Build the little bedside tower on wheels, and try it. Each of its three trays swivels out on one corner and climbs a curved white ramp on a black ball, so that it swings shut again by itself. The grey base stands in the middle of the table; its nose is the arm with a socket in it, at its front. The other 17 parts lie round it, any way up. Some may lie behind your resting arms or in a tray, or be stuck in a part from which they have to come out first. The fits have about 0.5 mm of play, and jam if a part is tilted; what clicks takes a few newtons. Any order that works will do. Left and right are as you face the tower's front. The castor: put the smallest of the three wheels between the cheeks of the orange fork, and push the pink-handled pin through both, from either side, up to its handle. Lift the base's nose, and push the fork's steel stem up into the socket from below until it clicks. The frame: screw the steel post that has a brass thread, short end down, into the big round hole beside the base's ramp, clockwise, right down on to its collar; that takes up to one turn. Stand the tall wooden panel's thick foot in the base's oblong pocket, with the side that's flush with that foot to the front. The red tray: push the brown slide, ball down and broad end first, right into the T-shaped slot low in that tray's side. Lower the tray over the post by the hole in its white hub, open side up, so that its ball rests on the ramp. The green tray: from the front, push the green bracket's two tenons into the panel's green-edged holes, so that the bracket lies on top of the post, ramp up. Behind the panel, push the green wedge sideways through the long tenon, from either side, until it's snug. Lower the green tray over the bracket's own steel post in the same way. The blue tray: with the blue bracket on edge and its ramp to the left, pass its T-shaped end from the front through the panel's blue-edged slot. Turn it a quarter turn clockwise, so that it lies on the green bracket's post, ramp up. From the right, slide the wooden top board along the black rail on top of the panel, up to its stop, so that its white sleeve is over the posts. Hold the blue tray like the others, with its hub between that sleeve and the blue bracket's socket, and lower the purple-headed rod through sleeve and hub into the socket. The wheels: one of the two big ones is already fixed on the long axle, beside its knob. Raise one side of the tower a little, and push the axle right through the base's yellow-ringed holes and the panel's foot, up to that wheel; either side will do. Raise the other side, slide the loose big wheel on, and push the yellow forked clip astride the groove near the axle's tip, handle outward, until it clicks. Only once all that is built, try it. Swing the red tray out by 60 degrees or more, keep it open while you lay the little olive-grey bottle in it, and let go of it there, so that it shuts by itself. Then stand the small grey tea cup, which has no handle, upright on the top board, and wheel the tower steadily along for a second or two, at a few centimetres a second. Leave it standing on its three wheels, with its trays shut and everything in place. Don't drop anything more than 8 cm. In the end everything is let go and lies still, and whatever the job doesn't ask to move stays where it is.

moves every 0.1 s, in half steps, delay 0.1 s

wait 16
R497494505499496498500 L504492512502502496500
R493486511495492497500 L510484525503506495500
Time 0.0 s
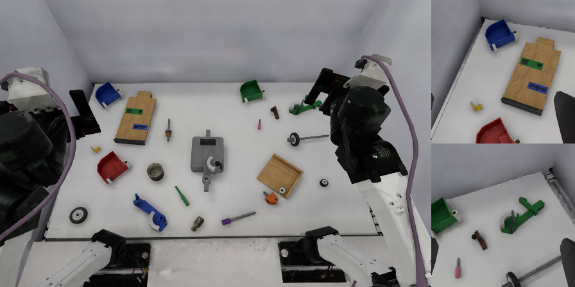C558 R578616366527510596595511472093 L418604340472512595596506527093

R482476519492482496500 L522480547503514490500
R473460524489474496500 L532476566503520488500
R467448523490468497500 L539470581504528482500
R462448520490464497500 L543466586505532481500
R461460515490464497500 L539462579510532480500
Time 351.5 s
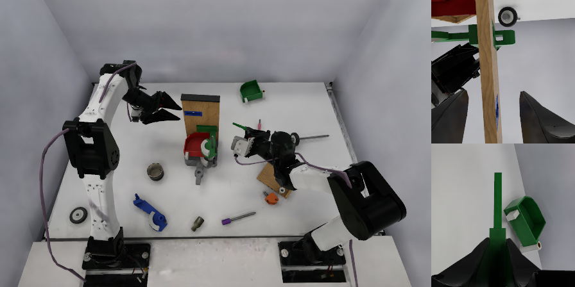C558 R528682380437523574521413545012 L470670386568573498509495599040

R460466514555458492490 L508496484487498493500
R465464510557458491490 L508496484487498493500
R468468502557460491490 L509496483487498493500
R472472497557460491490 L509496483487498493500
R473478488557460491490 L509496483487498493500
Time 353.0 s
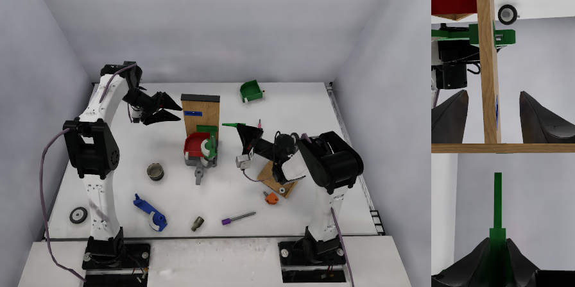C558 R521683384414501550500400502012 L471670386569572497508496600040

R486494488506494501490 L504494486491500495500
R487494487506494501490 L506494488492500496500
R487494487506494501490 L504496486490500497500
R487494487506494501490 L504496486490500497500
R487494487506494501490 L503496488490500497500
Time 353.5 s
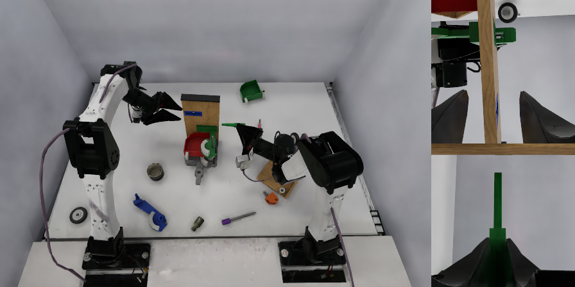C558 R520683384413501550500400502012 L471670386570572497508496600040

R489496489506494501490 L504496489492500496500
R489496489503494500490 L504496489493500498500
R491500492 L504496489493500498500
R491500492 L504496489493500498500
R491500492 L504498489493500498500
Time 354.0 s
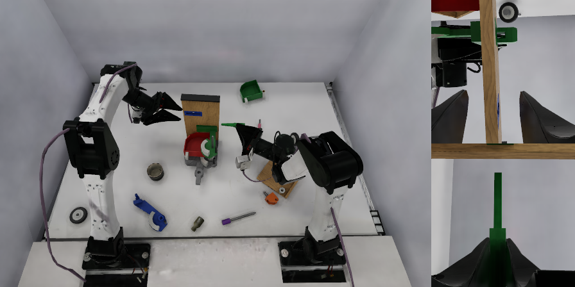C558 R520682383413500549500400500012 L471670386570571497508497600040

R492500493 L504498489493500498500
R492500493 L504496489493500498500
R492500493 L504498489493500498500
R492500493 L504496489493500498500
R492500493 L504498489493500498500
R492500493 L504498489493500498500
R495500494 L504498489493500498500
R498500497 L504498489493500498500
L504498489493500498500
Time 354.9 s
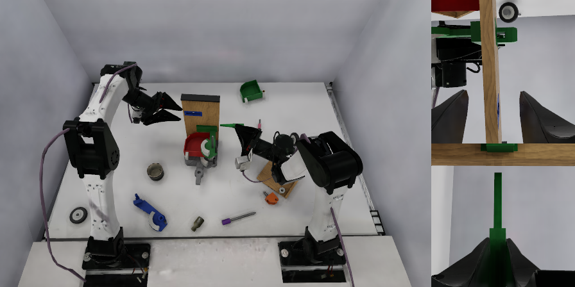C558 R519682383412500548500400500012 L471670386570571497508497600040

L504498489493500498500
L516508485488498497500
L529518482483498495500
L536526484486498496500
L539522492492500496500
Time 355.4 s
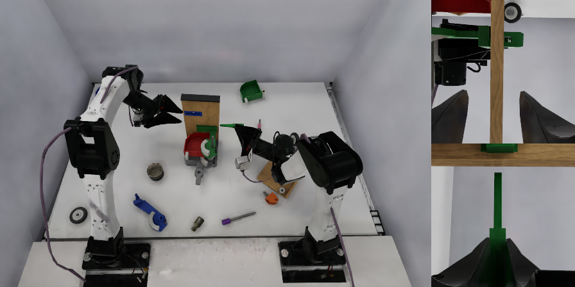C558 R519682383412500547500400500012 L472672383571570492507504600040

L533512500
L525506506
L519510508
L518510506
L515504506506500498500
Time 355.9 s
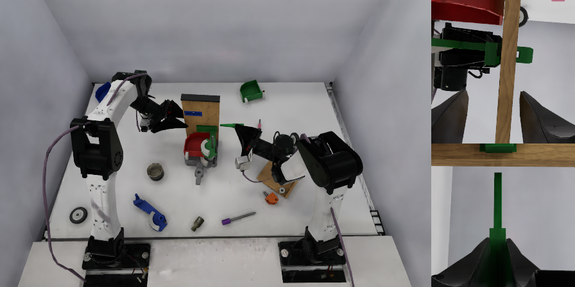C558 R519682383412500547500400500012 L477676382571569489507508599040

L517504505506500498500
L515502503506500498500
L512500503506500498500
L511494504506500498500
L506490511510500500478
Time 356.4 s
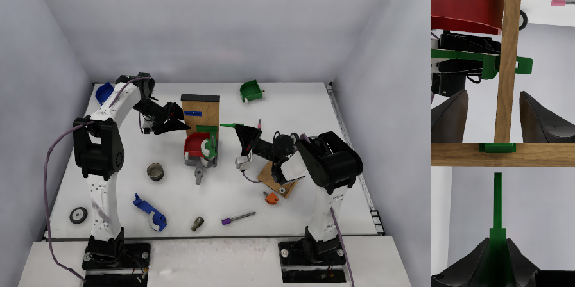C558 R519682383412500547500400500012 L479679382571569489507509599040

L504490515514500502478
L503490513514500502467
L503490510513500500481
L502490506508502501490
L502490499504500502491
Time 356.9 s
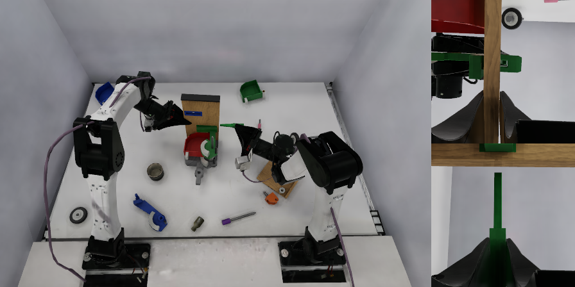C558 R519682383412500547500400499012 L479679384572569492507504600010

L502490499504500502491
L502490499504500502491
L502490499
L502490499
L502490499
L502490499
L502490499
L502490499
L502490499
L502492499
L502492499
L500492500
L500494500
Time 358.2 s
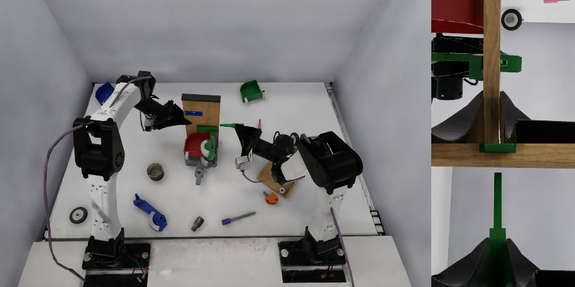C558 R519682383412500547500400499012 L479678384571570493507503600010

L499494498
L500494500
L499494498
L499494498
L499494498
L499494498
L499494498
L499494498
R494502499 L499494498
R489502499500498503490 L499494498
R483502498501496504490 L500494500
R479502499501494504490 L498494501
R486494501501496504490 L498494501
R487488503501496504490 L498494501
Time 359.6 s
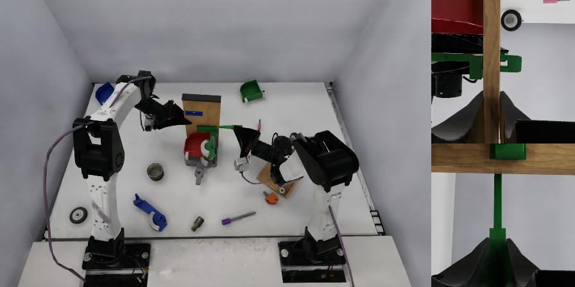C558 R518684382412500547500400500012 L479678384571570493507502600010

R487486503501496504490 L500494500
R487486503501496504490 L500494500
R487486503501496504490 L498494501
R487486503501496504490 L498494501
R487486503501496504490 L498494501
R488486501 L500494500
R493488501 L500494500
